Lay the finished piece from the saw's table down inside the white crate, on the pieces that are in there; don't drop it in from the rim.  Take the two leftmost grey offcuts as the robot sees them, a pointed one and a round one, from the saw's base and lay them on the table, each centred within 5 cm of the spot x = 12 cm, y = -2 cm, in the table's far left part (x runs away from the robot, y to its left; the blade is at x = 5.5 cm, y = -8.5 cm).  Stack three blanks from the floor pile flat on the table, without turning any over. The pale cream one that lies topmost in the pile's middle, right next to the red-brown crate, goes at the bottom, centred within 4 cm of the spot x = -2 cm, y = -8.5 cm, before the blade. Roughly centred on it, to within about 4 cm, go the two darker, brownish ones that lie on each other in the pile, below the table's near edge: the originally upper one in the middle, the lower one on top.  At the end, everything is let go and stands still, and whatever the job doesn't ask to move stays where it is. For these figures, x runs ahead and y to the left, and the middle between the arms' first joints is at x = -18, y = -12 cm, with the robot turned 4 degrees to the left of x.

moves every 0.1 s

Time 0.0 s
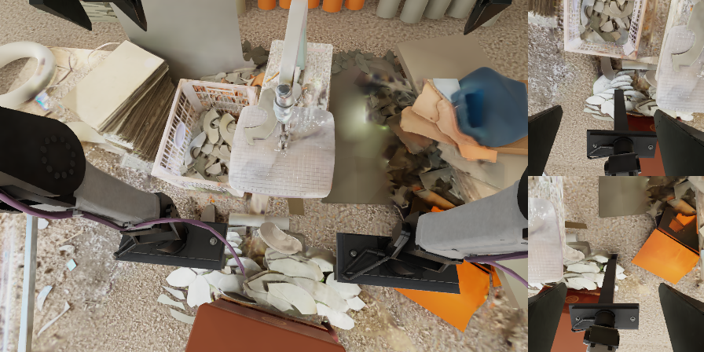C567 R578567330504589546599502486087 L441568344506588546599499489087

L507511499497492498500
L514522498494484496500
L524537497490472493500
L529543495489462491500
L532548493488455490494
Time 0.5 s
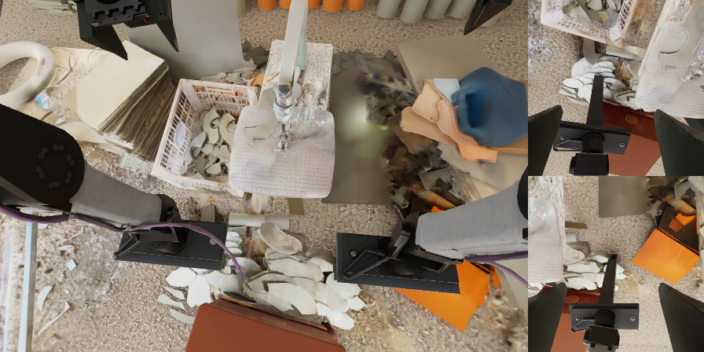C567 R578567330504589546599502486087 L451582343503594534599492512086

L532549493489451490494
L533549494489449491495
L534549495489448491500
L535551497489448491500
L536555498488448491500
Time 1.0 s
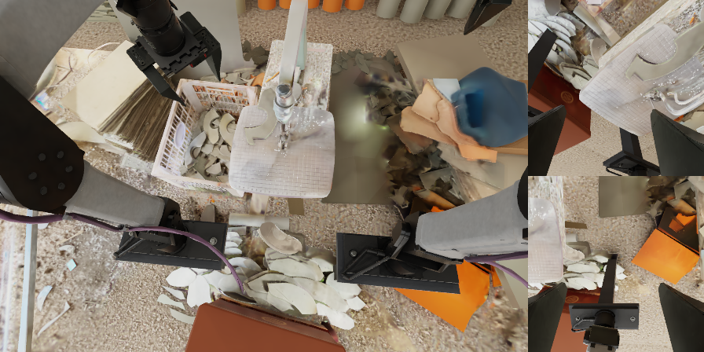C567 R578567330504589546599502486087 L464602340500598519580489560080

L537557497487448491500
L538556496487448491500
L537551495488451491500
L535546495489454491500
L529535496491462493500
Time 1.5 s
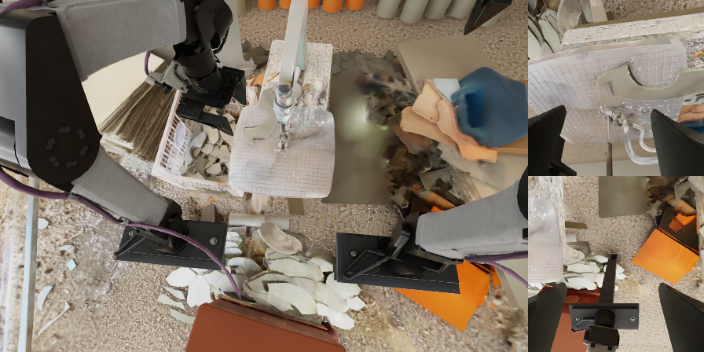C567 R578567330504589546599502486087 L479626338502600504529496596080

L523528496491468494500
L515516497494479495500
L508508498496487497500
L505503498498493498500
L505502499498496498500
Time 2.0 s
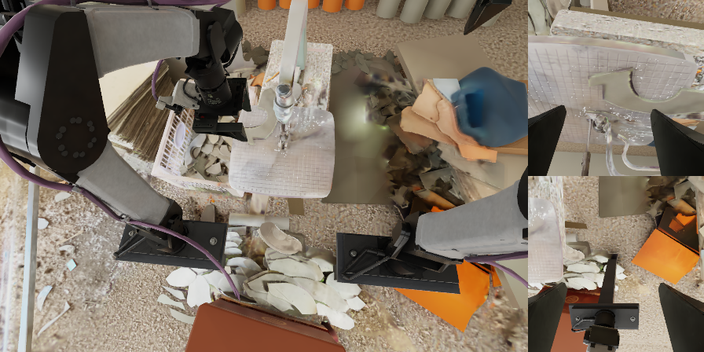C567 R578567330504589546599502486087 L482631338504600500509500600080

L504502498498498498500
L504502498
L503502498
L502502499
hold
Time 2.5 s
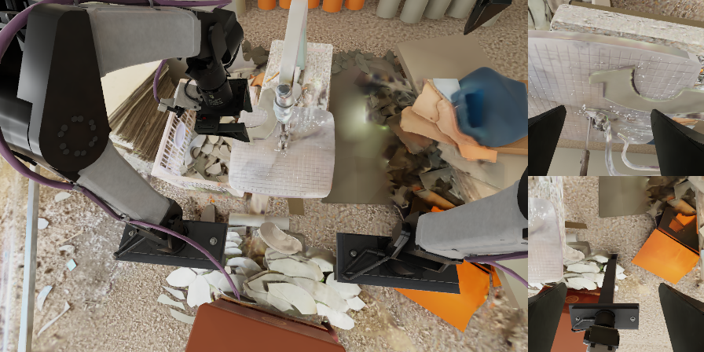C567 R578567330504589546599502486087 L483632338506600498507501600080

hold
hold
hold
L500508500
L499515500
L499518498
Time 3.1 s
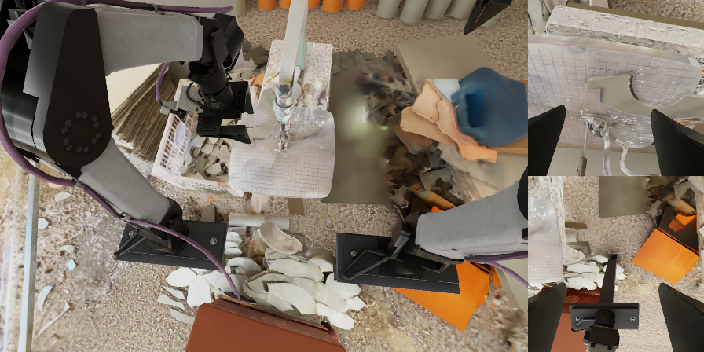C567 R578567330504589546599502486087 L483635338507600499507501600080

L498516498
L499510499
L499508499
L500507500
L500508499
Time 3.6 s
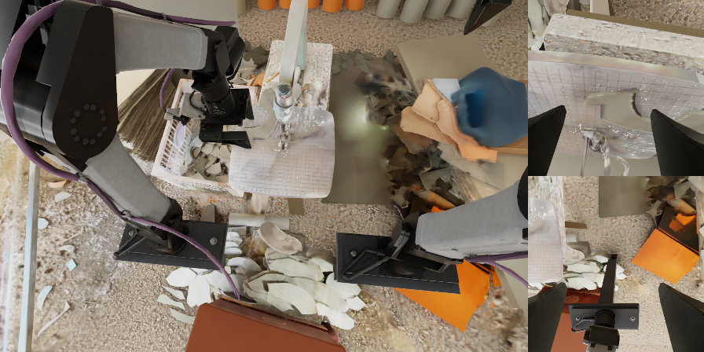C567 R578567330504589546599502486087 L483640338506600498507501600080

L500508499
L500508499
L500506500
L500503499
hold
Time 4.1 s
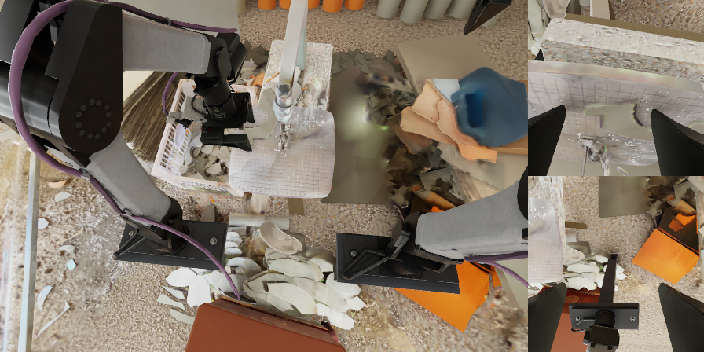C567 R578567330504589546599502486087 L483642337506600498507502600080

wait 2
L500500500500500500494
L500500500500500500494
L500500500500500500488
L500500500500500500488
L500500500500500500488
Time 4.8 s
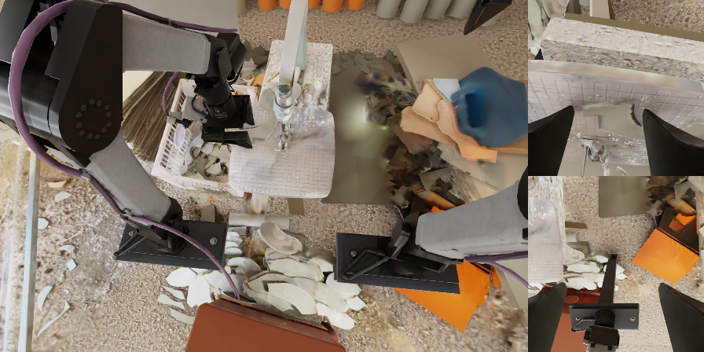C567 R578567330504589546599502486087 L483642338506600498507501600063

L499500500500500500488
L499500500500500500488
L499500500500500500488
L499500500500500500494
L499500500500500500494
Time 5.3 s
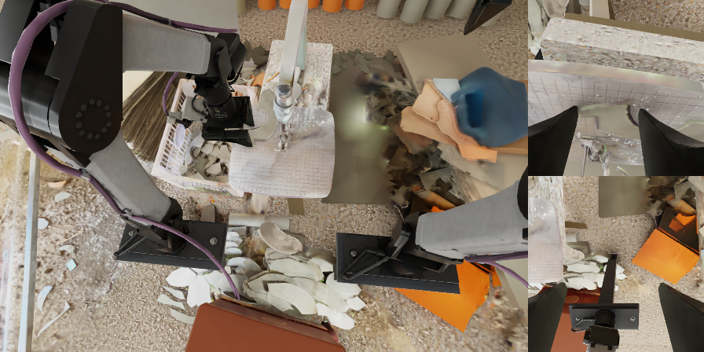C567 R578567330504589546599502486087 L483642338507600498507501600057

L499497500500500500494
L500495500500500500504
L500489501
L500484502
L500477503
L502471508503500499500
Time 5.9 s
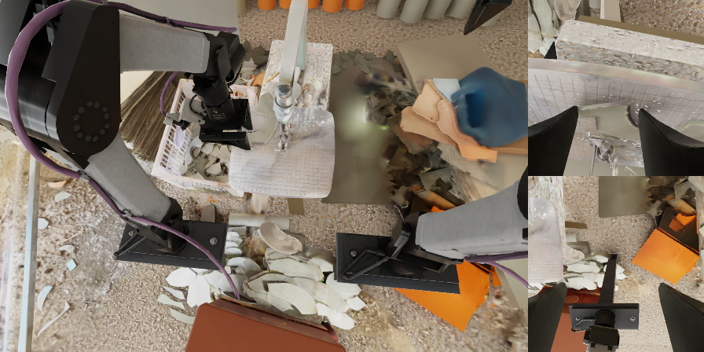C567 R578567330504589546599502486087 L482641334505600493507507600057

L504473513506500498500
L506477517508500497500
L505482515507500498500
L505484513506500498500
L505484513506500498500
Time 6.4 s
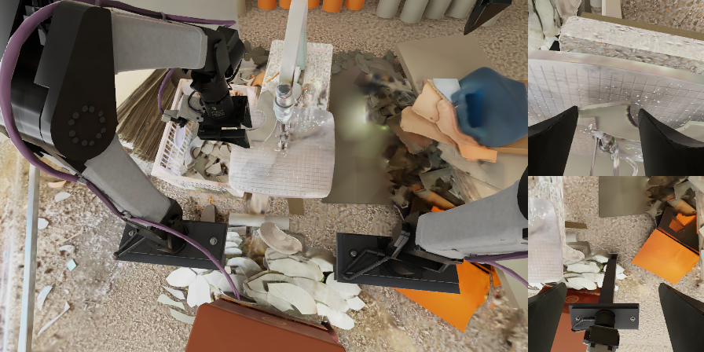C567 R578567330504589546599502486087 L482639335505600494507506600057

L505484513506500498500
L504487511505500498500
L502492506503500499500
L500497502
hold
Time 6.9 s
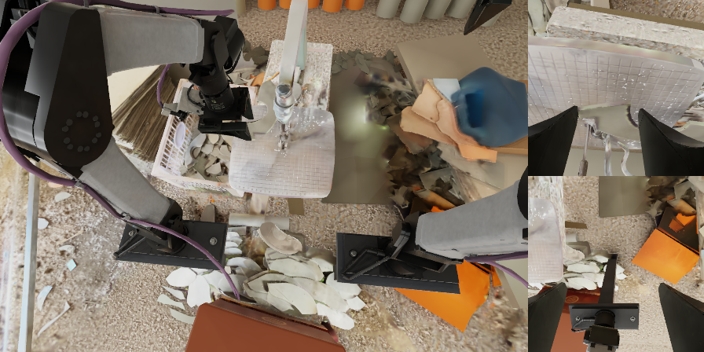C567 R578567330504589546599502486087 L483635338507600499507501600057

hold
hold
L487497506500503500500
L473494511500506500500
L454493519501512500500
L443494523502519500500
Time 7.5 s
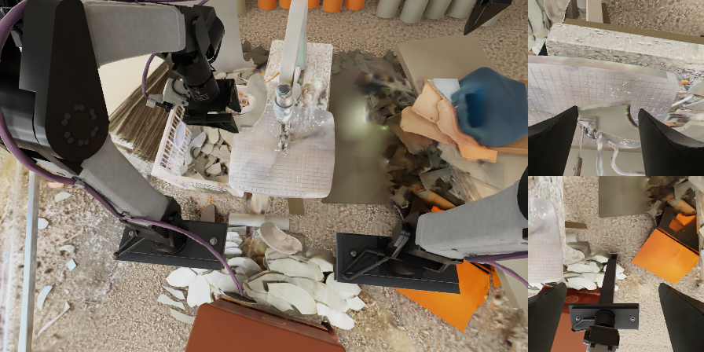C567 R578567330504589546599502486087 L474631343507600500509499600057

L438502525502526500500
L437512524500531501500
L439526522499535501500
L441533521499538501500
L447544520499541502500
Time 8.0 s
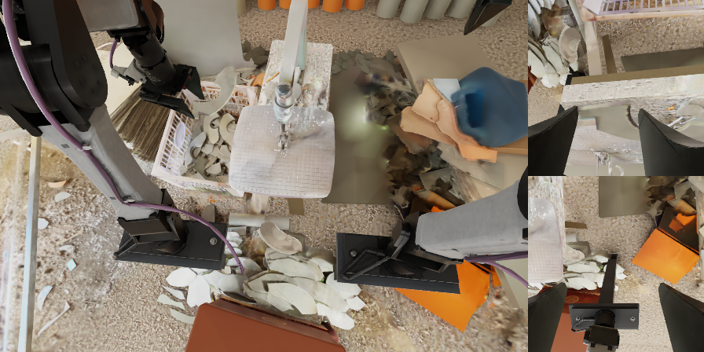C567 R578567330504589546599502486087 L450634355507600500534497594057

L452551523501543503500
L458559521500544505500
L460565518500543506500
L462569516499543507500
L463570514499542508500
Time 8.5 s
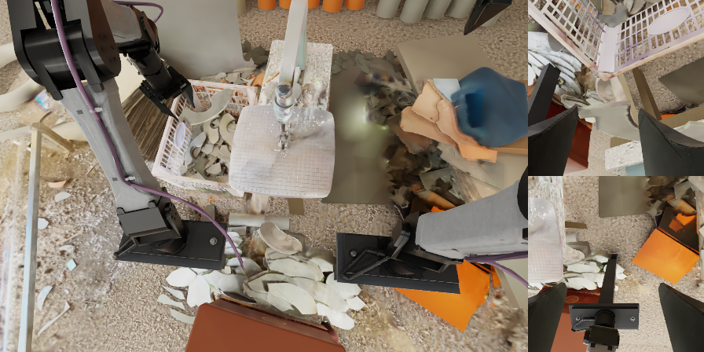C567 R578567330504589546599502486087 L434658369503600504578495563057

L466572513499541508500
L468573513499541508500
L471575511498541508500
L474577509498540509500
L482578507498540508500
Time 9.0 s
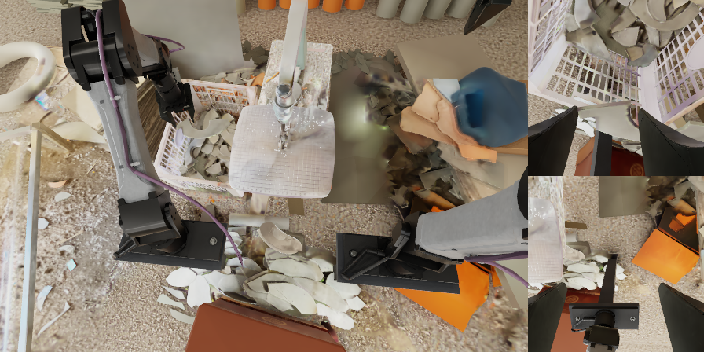C567 R578567330504589546599502486087 L424685379497599510598501520057

L488579506498539508500
L498580503498538508500
L506581501497537508500
L512581499497537507500
L511582499498535506500
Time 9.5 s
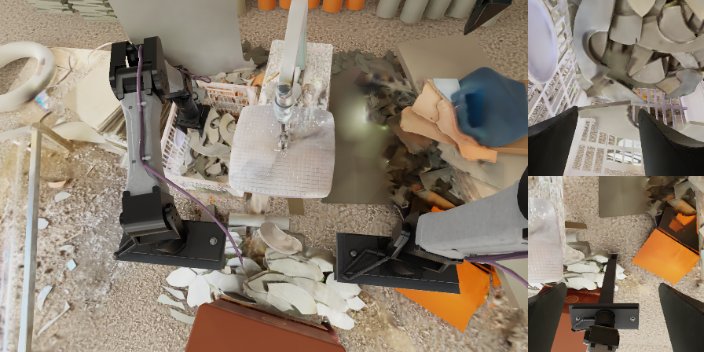C567 R578567330504589546599502486087 L424711385494599515598509480057

L506576496498532505500
L503570494498529504500
L501558493499524503500
L501548494499520502500
L502539491499514501500
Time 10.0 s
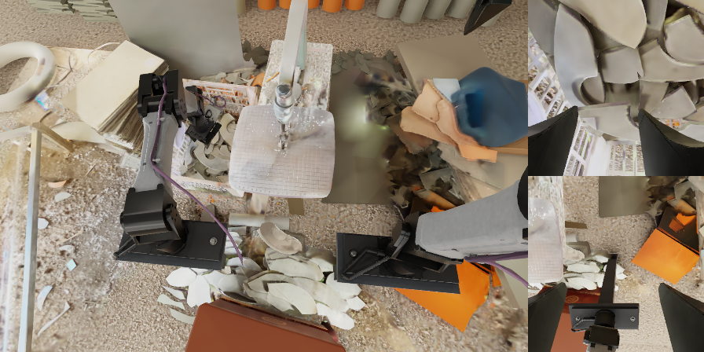C567 R578567330504589546599502486087 L425735388494598519585515449057

L504535489498509500500
L505532486497506499500
L506530483496504499500
L506525481496503498500
L506521481496503498500
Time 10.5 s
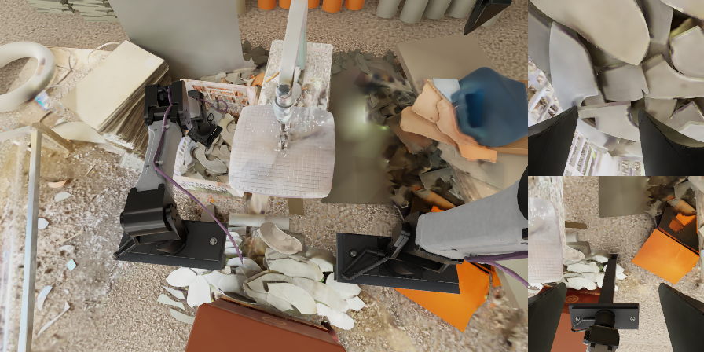C567 R578567330504589546599502486087 L424740390494598521583516446057

L506518482496503498500
L506517482496503499500
L506518481496502499500
L506518480496502499500
L505516482496502499500
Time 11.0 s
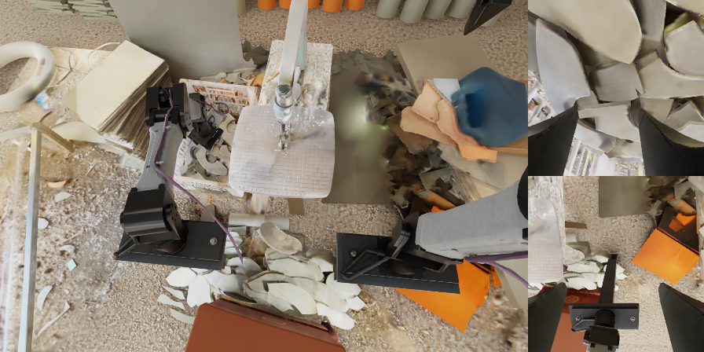C567 R578567330504589546599502486087 L425743387495598519582515445057

L504510488498502499500
L502504495
hold
L501501497
L500500498
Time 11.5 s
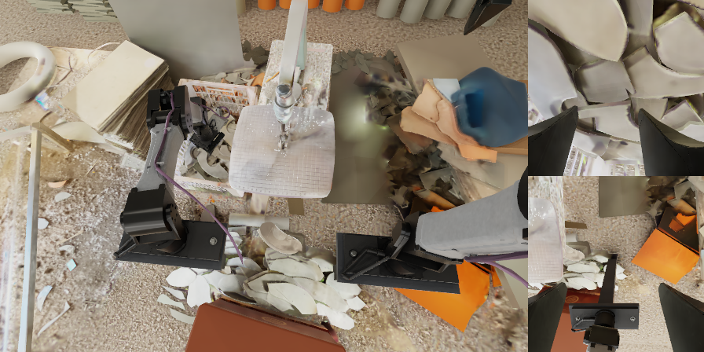C567 R578567330504589546599502486087 L426745385496598518581514443057

hold
hold
hold
L500498502
L500498502
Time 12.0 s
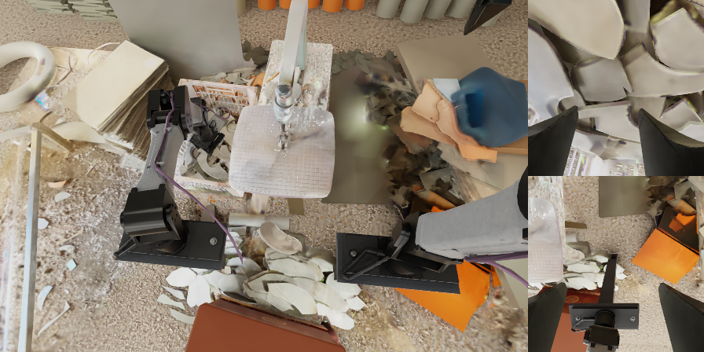C567 R578567330504589546599502486087 L426745384496598517581513443057

L500498502
L500498503
L500498503
R489508493499498500500 L500498503500499500520
R477517486499495500500 L500498503500499500520
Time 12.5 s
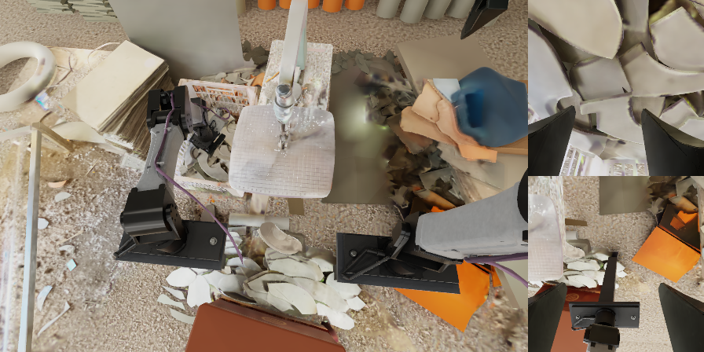C567 R577568329504589545599503487087 L426745384496598517581513443062

R461527476499492500500 L499494503501499500513
R451530469500490500500 L499490503
R448533465500490500500 L499481503
R449536466500491500500 L498471509
R452539466500492500500 L502456516503496500500
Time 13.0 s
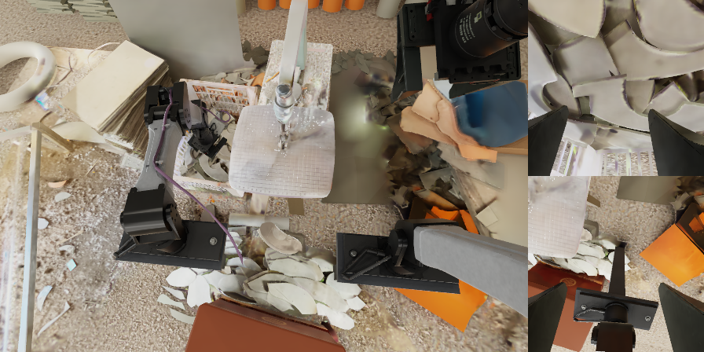C567 R554585316493591541599504510087 L427743380497599513581510443076

R453541466499493501500 L506446517503493500500
R454541466499494501500 L511432513503487499491
R454541467500495502500 L514422508502483498491
R455542468500495502500 L514416505502480498489
R457543468500496502500 L514414503502479498494
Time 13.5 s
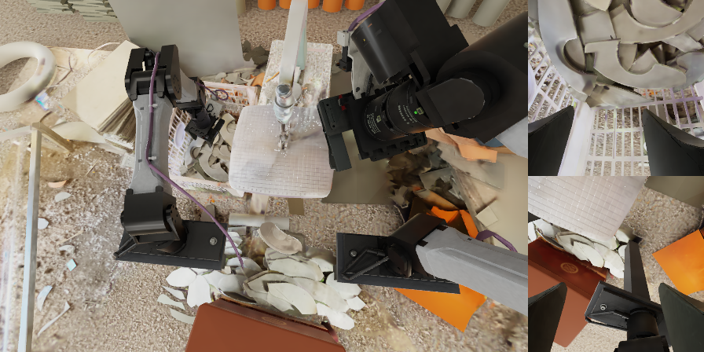C567 R531604300483592536595506531087 L432716381497599513588508454063

R457545468500496502500 L514415499501478498491
R457546468500496502500 L514417495501477498494
R459546469500497502500 L514419493500477498492
R460549470499497501500 L514420492500477498495
R464553469499496500500 L515420492500478498500
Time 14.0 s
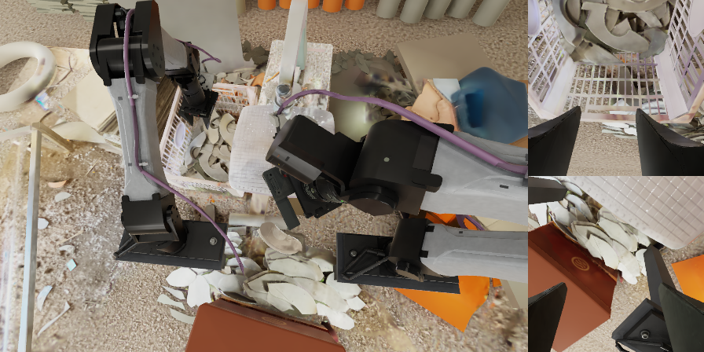C567 R511625286473591531588510547087 L439682377498600509597504476052

R467555469499496500500 L515419491501478498500
R474558468499495499500 L514426492501479498500
R478560468500495499500 L513433492501480498500
R490564468499494497500 L511448493501483498500
R500567469499494496500 L509458496501486498500
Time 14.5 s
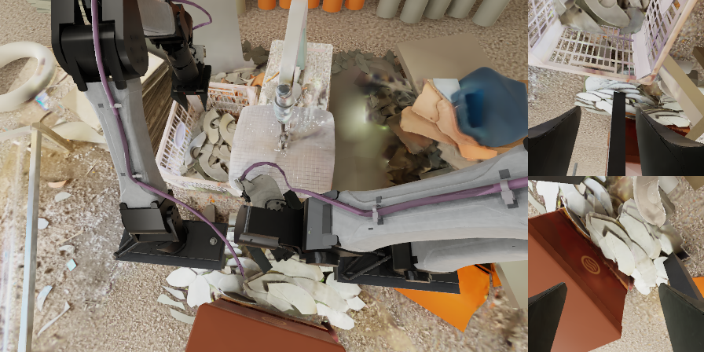C567 R498650272467591525580513559087 L444656372498600506600502497052

R511569472498495493500 L505474500502490499500
R518570473498495491500 L502484504502494499500
R520570475497494488500 L501489505503496500500
R522570476496494486500 L500489506503497500500
R519570477495493485500 L500489505502497500500
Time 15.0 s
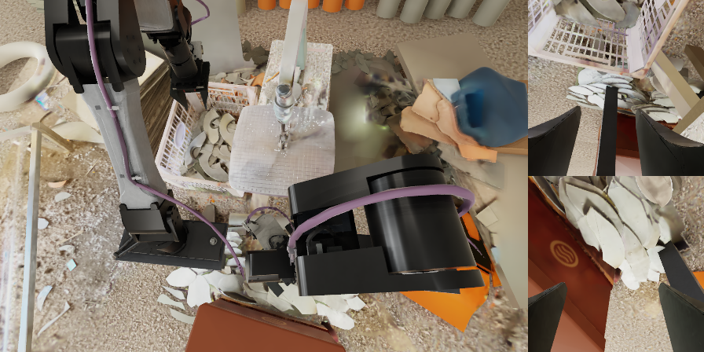C567 R506681261480596518575503566087 L445653371499600505600501502052

R509570476494491487500 L500489505502498500500
R502569475493490489500 L500490507503498500500
R504570475493489489500 L500491508503499500500
R507571475493488489500 L499494505
R507571475493487490500 L499497503
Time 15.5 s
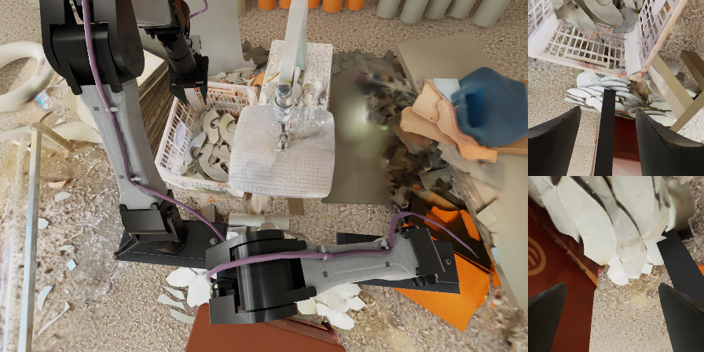C567 R511711253498600510566494575087 L445650373499600508600501504052

R506565476493487491500
R507559478493488492500
R506546482494490493500
R508536485495492494500 L499502499
R505521490497495497500 L499502499
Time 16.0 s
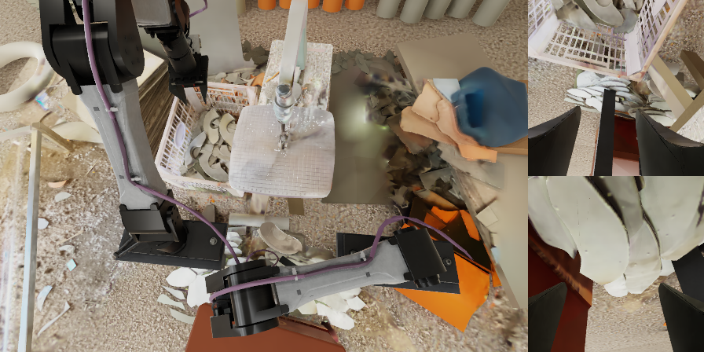C567 R512732246506600503556494583087 L445650373499600508600501504052

R502510493498496499500 L500502499
R502504497 L500502499
R502503498 L500502499
R502503498 L500502499
R502503498 L500502499
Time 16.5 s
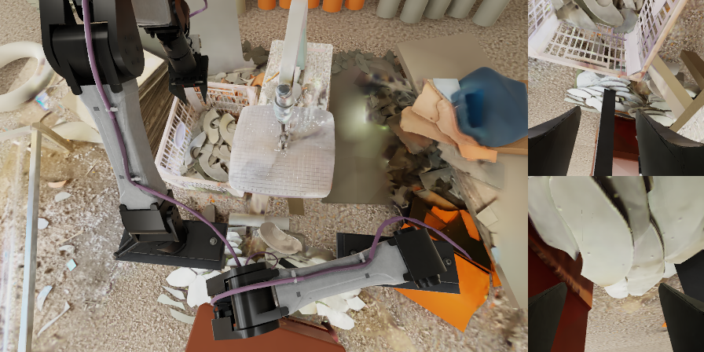C567 R512734245506600502555495584087 L445650373499600508600501504052

R502503498 L500502499
R503502499 L500502499
R502501500 L500502499
L500502499
hold
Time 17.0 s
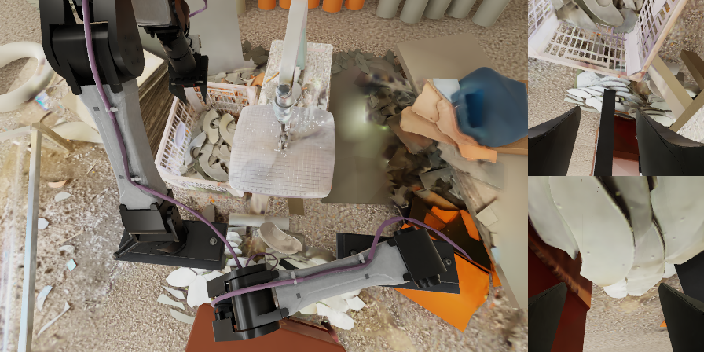C567 R513734245507600502553495584087 L445650373499600508600501504052

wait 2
R498508499
R496516498
R496513498
R497512498
R495511497
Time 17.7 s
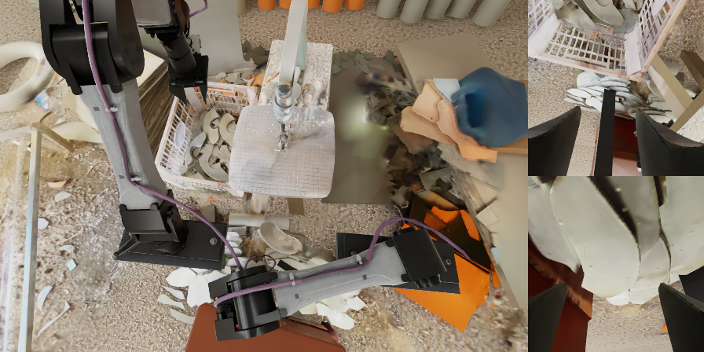C567 R512739244507600502553495585087 L445650373499600508600501504052

R495512497
R497508498500500499500
R499507499
R498508499
R499509500
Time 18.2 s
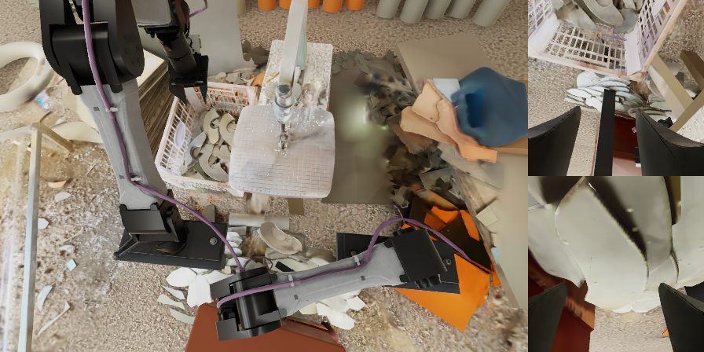C567 R510743244507600502553494585087 L445650373499600508600501504052

R500505500
R500505500
R499506500
R499505500
R500502500
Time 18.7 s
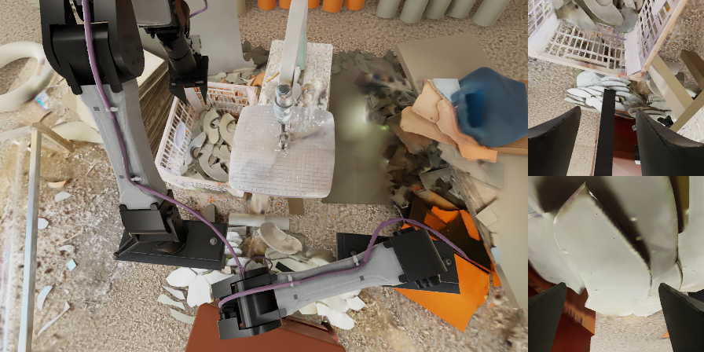C567 R511745243508600501553495585087 L445650373499600508600501504052

R500502501
R501502501
R500502501
R501502502
R500502501
R501502502
R501502502
R501501502
R501501502
R501501502
R501501502
R501502502
R501502502501501500494
R501501502501501500494
R502501503502500500488
R503501504502500500488
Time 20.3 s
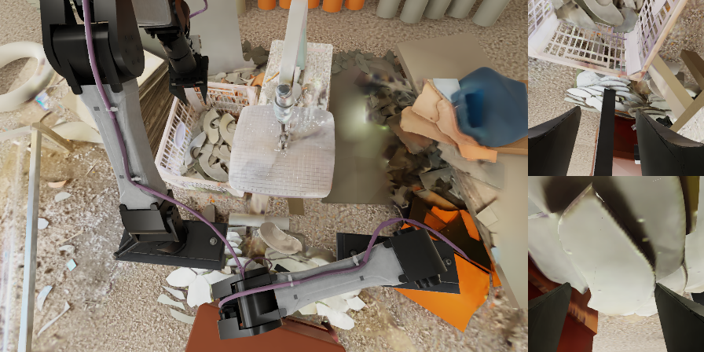C567 R510746242508600499553496585075 L445650373499600508600501504052

R503501505503500500488
R503501505503500500488
R503501505503500500488
R502501505503500500488
R502501505503500500494
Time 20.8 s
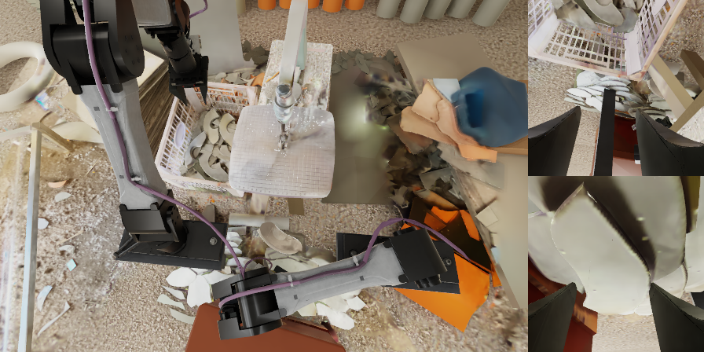C567 R510746242508600499553496585068 L445650373499600508600501504052

R502501505503500500494
R502498505503500500494
R502496505503500500504
R501490504
R499485504
R498479504
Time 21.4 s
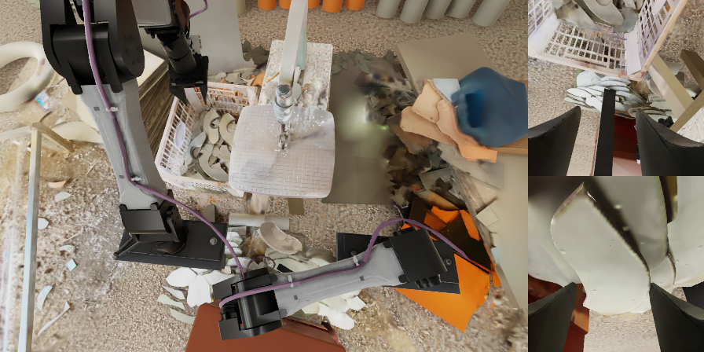C567 R513745244510599502552493585069 L445650373499600508600501504052

R489473497
R476461495498504506500
R469451496497507508500
R468435501499512510500
R471425506500515510500
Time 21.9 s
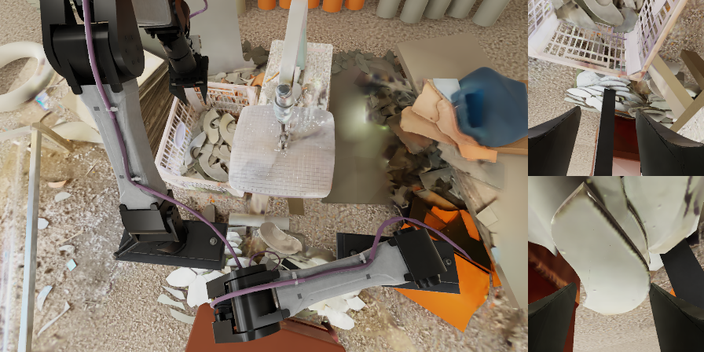C567 R516729248510599508556487582069 L445650373499600508600501504052

R472418508500518511500
R472417508500519513500
R474417508500519513500
R476417509501519513500
R477418511500518513500
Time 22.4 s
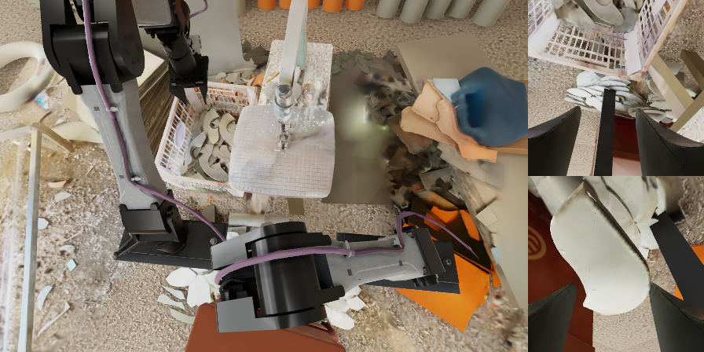C567 R512696254502599513573490568069 L445650373499600508600501504052

R475419513500518514500
R475420516499515513500
R472421519498512513500
R475423523497507510500
R478424526496502508500
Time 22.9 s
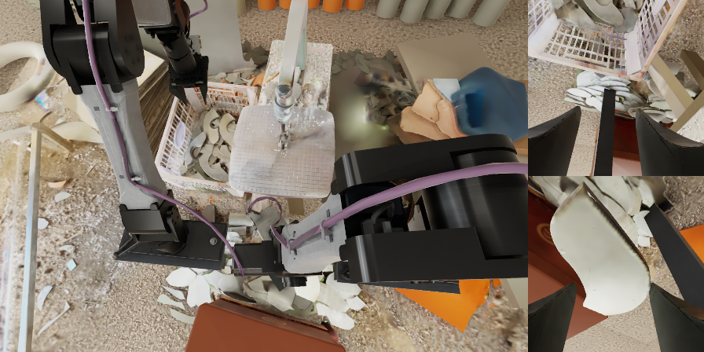C567 R510668262499599516584492554069 L445650373499600508600501504052

R474425530494494506500
R470425534493488505500
R470430541490479502500
R472434546488472500500
R474448552486463499500
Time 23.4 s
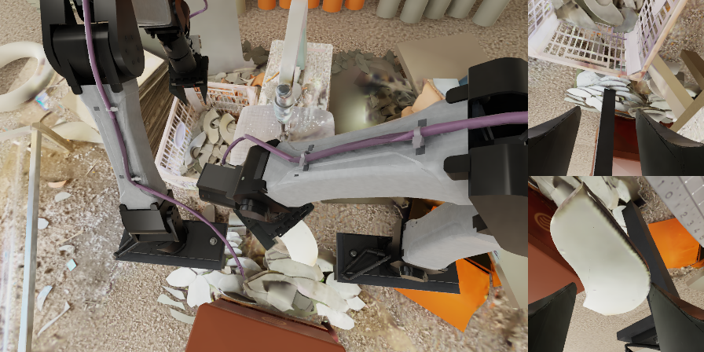C567 R505641279507599511578488561069 L445650373499600508600501504052

R478464555485455497500
R484485551485454497500
R487497546486455499500
R490503536488462502500
R492504529489468503500
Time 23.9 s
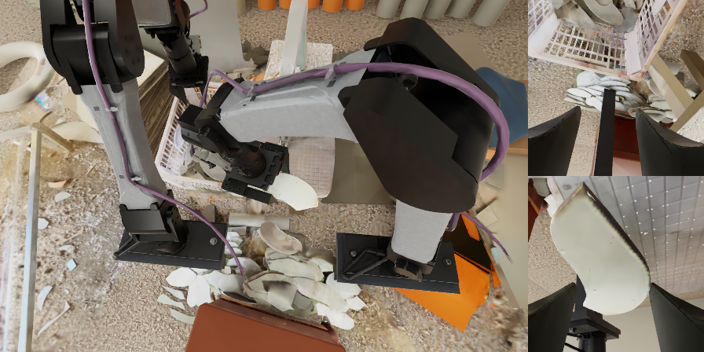C567 R501637302517598502535492593069 L445650373499600508600501504052

R493506521491479505500
R492508517493487507500
R492506511495494507500
R491504507496497507500
R492500503496499507500
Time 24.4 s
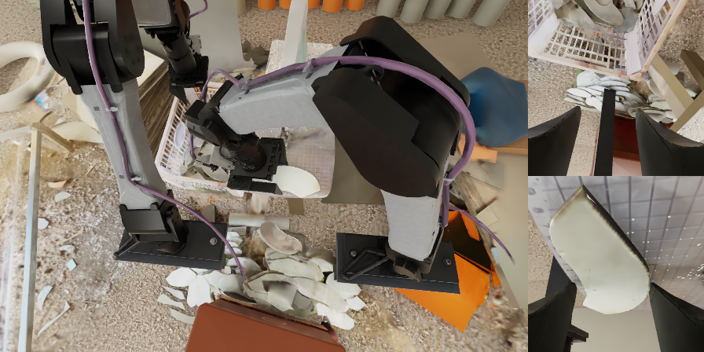C567 R502642307519598500521496598069 L445650373499600508600501504052

R492499501496500507500
R492498500496501507500
R492497500496501507500
R493497500496501506500
R493497500497501506500
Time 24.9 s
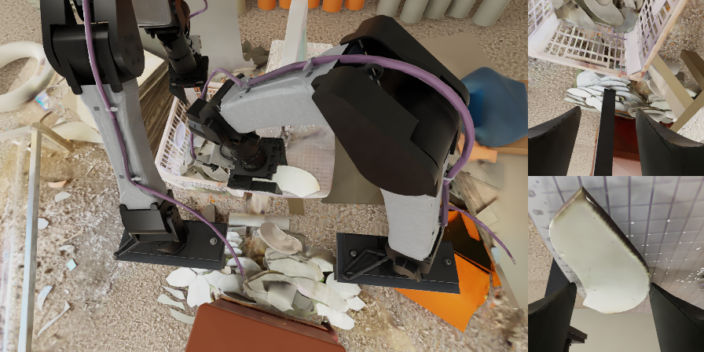C567 R502642307518598499521497598069 L445650373499600508600501504052

R493497500497501506500
R493497500498501505500
R493497500499501504500
R494496500500500503500
R495496499
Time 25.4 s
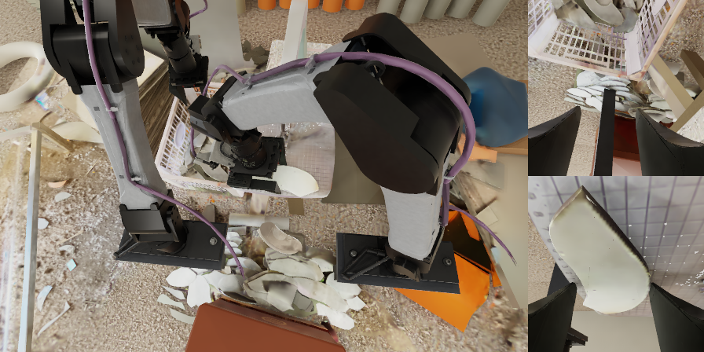C567 R501642308515599497521500598069 L445650373499600508600501504052

R495497499
R496497499
R497497499
R499497499
R499497499
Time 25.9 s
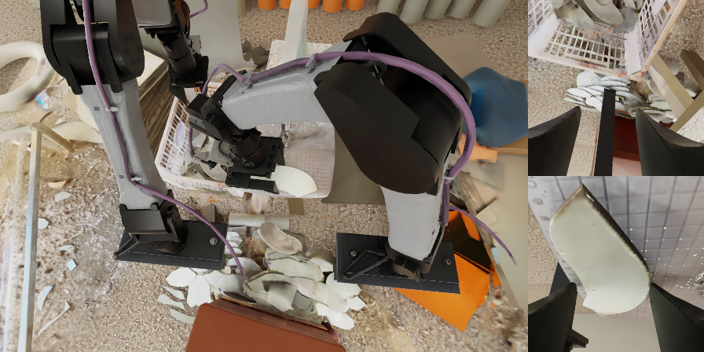C567 R500642308514599496522501598069 L445650373499600508600501504052

R500498500
R501498500
R501498501
R501498501
R502498501
R502499501
R502499501
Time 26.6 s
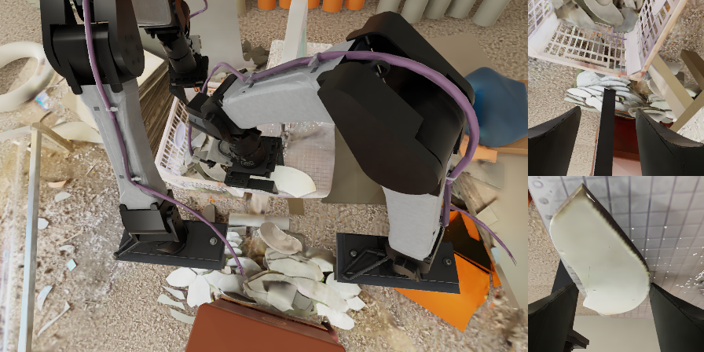C567 R500642307512599496522501598069 L445650373499600508600501504052

R502500501
R502500501
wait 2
R501500500500500500514
R501500500500500500513
R501500500500500500509
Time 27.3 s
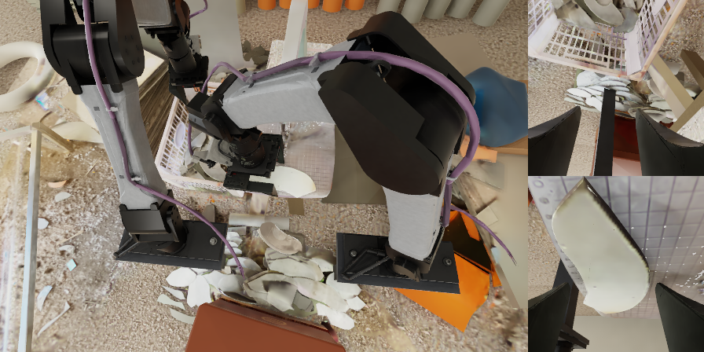C567 R500642308512599496522501598081 L445650373499600508600501504052

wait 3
R501497500
R501493500
R499486494
R497481489
R499477481505504502500
